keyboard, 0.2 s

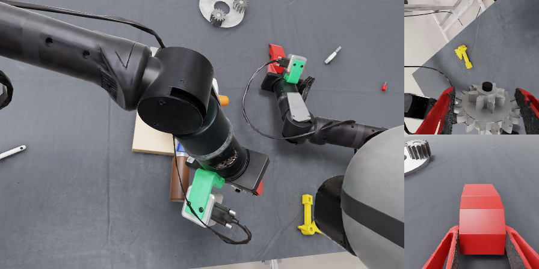R 381 678 458, 8 38 92, 100 0 -8, 36. L 170 444 88, 56 80 -22, -69 60 41, 52. Camera 700, 22 92 33, 97 -24 0

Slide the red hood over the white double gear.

R> x36 L> a5 w6 k2 q7 j2 x40
